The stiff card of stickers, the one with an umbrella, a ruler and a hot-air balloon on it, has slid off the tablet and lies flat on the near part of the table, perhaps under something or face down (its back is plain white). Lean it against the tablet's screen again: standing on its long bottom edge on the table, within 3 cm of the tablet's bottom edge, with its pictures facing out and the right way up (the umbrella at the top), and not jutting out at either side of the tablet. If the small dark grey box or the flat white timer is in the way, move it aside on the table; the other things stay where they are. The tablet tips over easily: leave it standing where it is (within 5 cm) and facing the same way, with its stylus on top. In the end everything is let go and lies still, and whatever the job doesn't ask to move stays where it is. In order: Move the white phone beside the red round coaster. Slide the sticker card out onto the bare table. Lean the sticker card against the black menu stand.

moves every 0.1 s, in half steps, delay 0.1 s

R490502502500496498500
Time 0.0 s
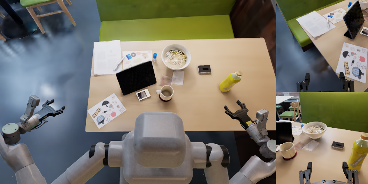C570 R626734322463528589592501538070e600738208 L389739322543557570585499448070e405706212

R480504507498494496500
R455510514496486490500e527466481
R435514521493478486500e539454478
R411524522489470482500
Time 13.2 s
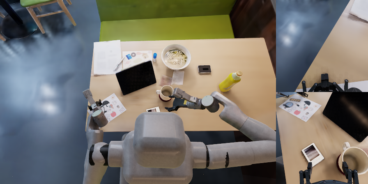C570 R545762334429566525533500594070e647697264 L423794343464572559585499552000e440757227

L502510500
L500510498
L500500500
hold
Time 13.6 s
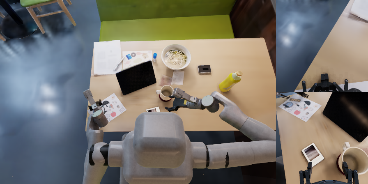C570 R545762334429566525533500594070e647697264 L423795343464572560586499552000e439757227

hold
hold
hold
L502506498502500500500
L504510494
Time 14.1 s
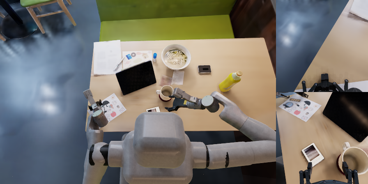C570 R545762334429566525533500594070e647697264 L423795343464572560585499552000e439757226

L511510481502500502500
L517510471502500504500
L522510461504502504500
L526510453504504502500
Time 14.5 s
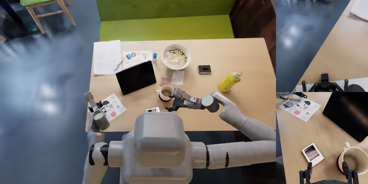C570 R545762334429566525533500594070e647697264 L425795339462568563585499553000e439753220

L526510449504506502500
L526510451504506504500
L528510451504506506500
L530510453506504504500
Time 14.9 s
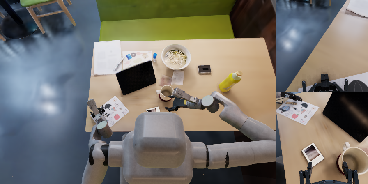C570 R545762334429566525533500594070e647697264 L429795331461563568586500550000e439746210

L530512453506504504500
L530510453506504504500
L532510453504506502500
L534512452502506502500
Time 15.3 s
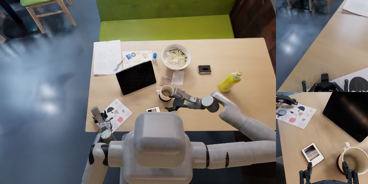C570 R545762334429566525533500594070e647697264 L434795322460556573588499548000e439737201

L534512454502504502500
L536512454502504500500
L538512452500504500500
L538512452500506500500
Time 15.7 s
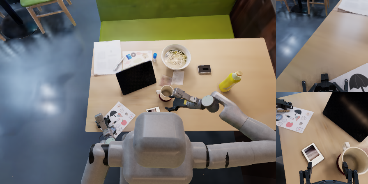C570 R545762334429566525533500594070e647697264 L440795315461552576589499546000e439731197

L532512461
L527512467
L517512479
L509512486
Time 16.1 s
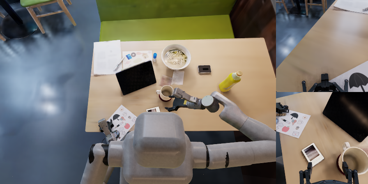C570 R545762334429566525533500594070e647697264 L443795311462551577589499545000e439728194

L506512490
L506510490
L506510492
L506510492
L506510492
L506510492
L518510489498502500500
L527510485
L535506482500500500500
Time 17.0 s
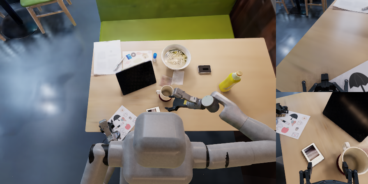C570 R545762334429566525533500594070e647697264 L445795310462551577589500545000e440727194

L537502482
L522488489508502498514
L502470496514502497506
L492464494520504493505
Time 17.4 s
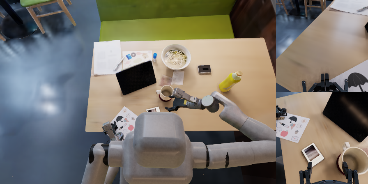C570 R545762334429566525533500594070e647697264 L449792308462547580589497545008e440724193

L490462492525506485500
L493474472523514471506
L496482456520520459506
L495484444520526455510
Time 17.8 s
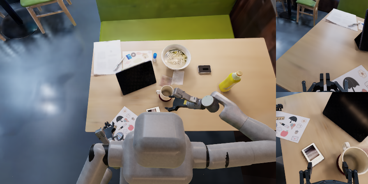C570 R545762334429566525533500594070e647697264 L448785304478538590588468535009e427713195

L497482442522528453507
L499488442520530451511
L503494442518532447508
L509504442511534443510
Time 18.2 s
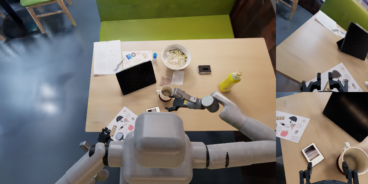C570 R545762334429566525533500594070e647697264 L449783293509526596572432512022e407700208

L505506440509536436507
L499512438505538428509e494498508
L491514442503536422506
L486518451499534428508
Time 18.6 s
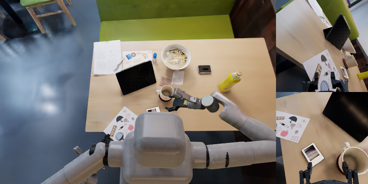C570 R545762334429566525533500594070e647697264 L451786282542513590533406499033e402703215

L488526462497532444506
L501540486494524456505
L504550508494518466500
L505538518497512480500e526562491
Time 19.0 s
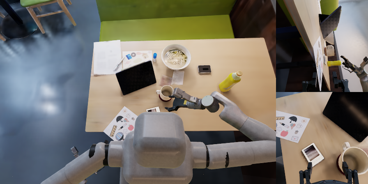C570 R545762334429566525533500594070e647697264 L451792278558503582504400500038e403711216

L499528520500504490500
L501514512
L502504506
hold
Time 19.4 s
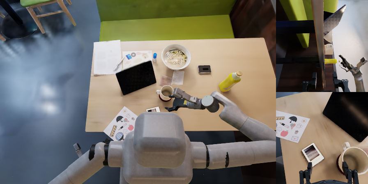C570 R545762334429566525533500594070e647697264 L451796281559500581500400501038e406718215

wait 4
L504500506500504500496
L509500512500506500500
L515500521500510500489
L521498527500512500491e502508502
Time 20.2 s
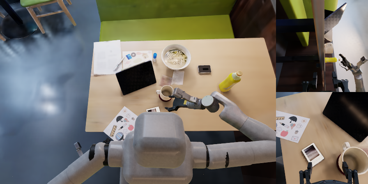C570 R545762334429566525533500594070e647697264 L453796282562500578500400501032e405719216

L523498531502514500486e504510502
L518496533502510500491
L515496529502508500490
L513496521502508500494
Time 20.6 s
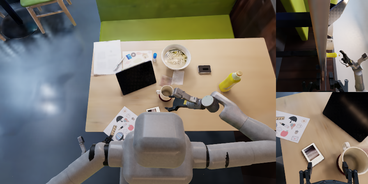C570 R545762334429566525533500594070e647697264 L457796288569500573499400501018e405720218

L507498512500504500482
L502500504500502500485
L502500502500500500493
hold
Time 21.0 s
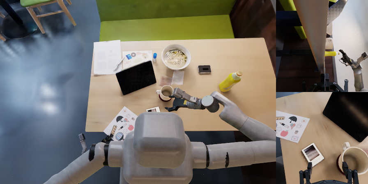C570 R545762334429566525533500594070e647697264 L458795289570499571499400500002e404720219

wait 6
L500490500500502502499
L500476500502502504499
L498444506506504508499
L501420512510504510499
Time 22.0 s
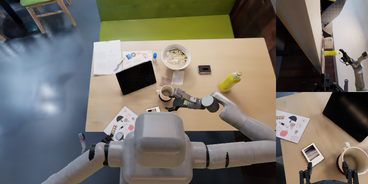C570 R545762334429566525533500594070e647697264 L458791290570501571503400499002e402716220

L506422534517510515499e478442509
L510436554523516519499e486464511
L510442580531518525499
L514450587535520526499
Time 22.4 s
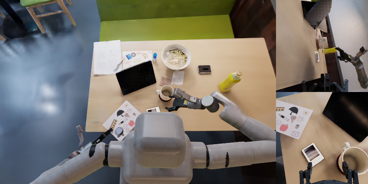C570 R545762334429566525533500594070e647697264 L459779300576502564516403484002e398708224

L516452591535520526499
L516452593537520528499
L520456591539520528499e486516547
L524460589541520528499e490522548
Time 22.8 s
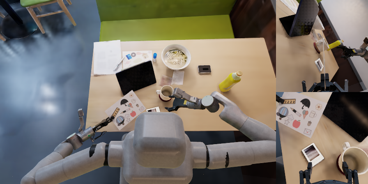C570 R545762334429566525533500594070e647697264 L463772317584505554531415458002e394708233

L530468587545518528499
L534474585547516528499
L538482578549514528499
L541484576551514528499
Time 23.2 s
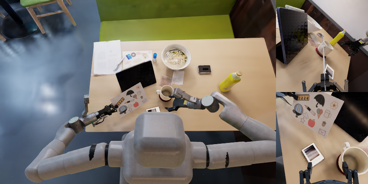C570 R545762334429566525533500594070e647697264 L469769333589508545541441430002e394716242

L541486572547512522499
L541486570545512520499
L537492560537510514499
L532494553528508509499
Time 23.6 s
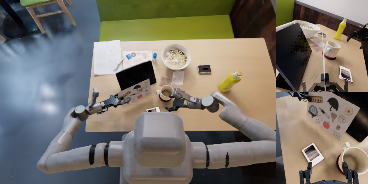C570 R545762334429566525533500594070e647697264 L477768346591510540542471414002e398728250

L532504547520506507499
L534506547518506507499
L528504537514506503499
L521500529510506502499e525532527
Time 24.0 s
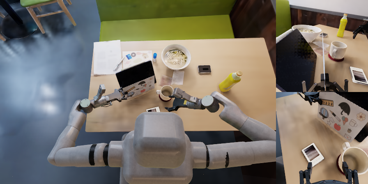C570 R545762334429566525533500594070e647697264 L484771355592510538539485409002e404738256

L511500514506504502499
L504496506
hold
hold
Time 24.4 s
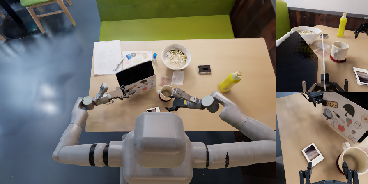C570 R545762334429566525533500594070e647697264 L485771356592510537538487409002e406740259

hold
hold
hold
hold
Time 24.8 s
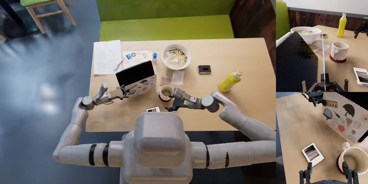C570 R545762334429566525533500594070e647697264 L485771356592510537538487408002e406740259

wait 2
L498502502
L496502506
L496504508
L496504508
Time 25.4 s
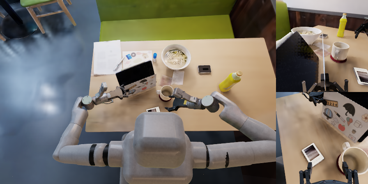C570 R545762334429566525533500594070e647697264 L484771357592509537538488408002e406740259

L498504504
L498504502
L498506504
L498506506
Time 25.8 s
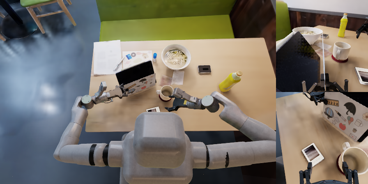C570 R545762334429566525533500594070e647697264 L483771358592509537538488408002e407741260

L500504504
L500508500
L502512498
L502510498
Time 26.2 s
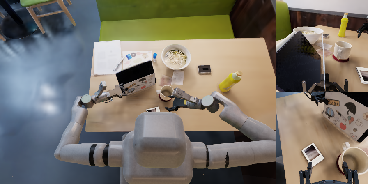C570 R545762334429566525533500594070e647697264 L483772359592509537538488408002e407742261

L502508498
L502510498
L502508498
L502510498
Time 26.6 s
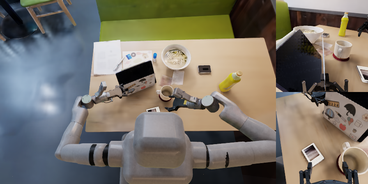C570 R545762334429566525533500594070e647697264 L483773359592509537538488408002e408742261

L500500500
hold
hold
hold
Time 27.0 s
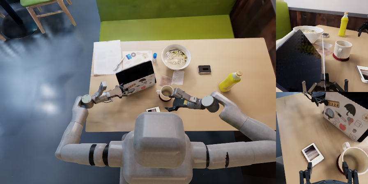C570 R545762334429566525533500594070e647697264 L483773359592509537538488408002e408742261

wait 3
L500502500502500500514
L500500500502500500511
L500502500500500500508
hold
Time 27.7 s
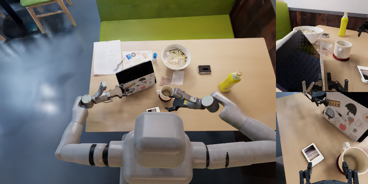C570 R545762334429566525533500594070e647697264 L483773359592509537538488408012e408742261

hold
hold
L492500496500500500505
L482500493500500500505
L457500484500500500519
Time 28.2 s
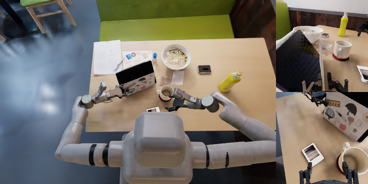C570 R545762334429566525533500594070e647697264 L482773359593509537537488408016e407741260

L437498477500500500517
L424484461500498502532
L424468447500498502523
L439462443500500502527
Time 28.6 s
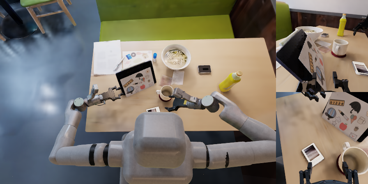C570 R545762334429566525533500594070e647697264 L467768350592508538538488408053e401732254

L454464448498500502516
L470476461498502502513
L481486475500502502506
L491492486
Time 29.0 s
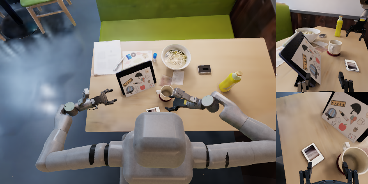C570 R545762334429566525533500594070e647697264 L461764344592509537538488408069e396724249

L498496494
hold
hold
hold
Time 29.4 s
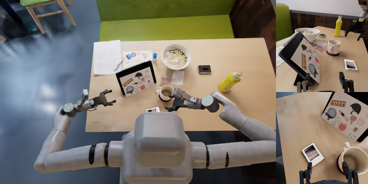C570 R545762334429566525533500594070e647697264 L461764343592509537538488408069e395722249

hold
hold
hold
hold
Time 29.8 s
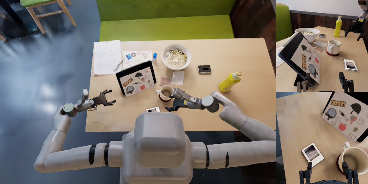C570 R545762334429566525533500594070e647697264 L461763343592509537538488408069e395722249

hold
hold
hold
hold
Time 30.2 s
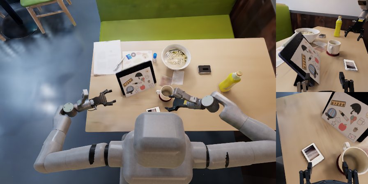C570 R545762334429566525533500594070e647697264 L461763343592509537538488408069e395722249

hold
hold
hold
hold
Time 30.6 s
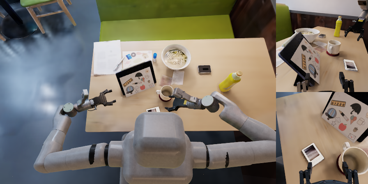C570 R545762334429566525533500594070e647697264 L461763343592509537538488408069e395722249

done
